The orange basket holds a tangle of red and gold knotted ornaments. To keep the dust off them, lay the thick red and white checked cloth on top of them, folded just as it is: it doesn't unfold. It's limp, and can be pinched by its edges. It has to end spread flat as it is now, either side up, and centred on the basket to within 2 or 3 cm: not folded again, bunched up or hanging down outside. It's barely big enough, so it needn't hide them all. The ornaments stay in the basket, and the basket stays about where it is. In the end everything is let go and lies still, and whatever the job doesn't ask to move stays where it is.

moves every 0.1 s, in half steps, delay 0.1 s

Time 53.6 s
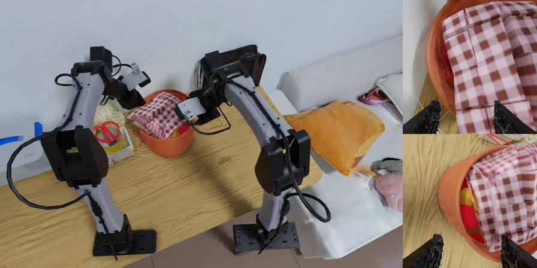C560 R491657357445583503448462577050 L443665384536586536562507422047

R498454482512492511500 L512410499529508493500
R497474488507492510500 L513424506528508491500
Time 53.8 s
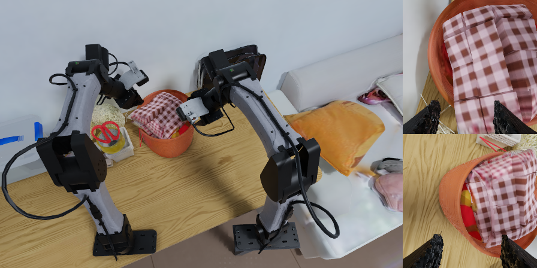C560 R492653355443582506448459575050 L443662383536585538562508422047

R495476489506494508500 L514426507528508491500
R496478491506494508500 L513424508528508491500
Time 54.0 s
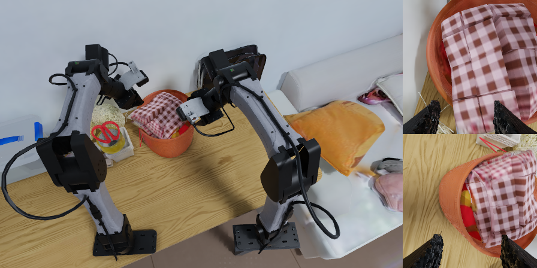C560 R492653355443582506448459575050 L443662382537585537562508422047

R496478491507494507500 L511428509527506494500
R499480491506496506500 L509436511526504495500
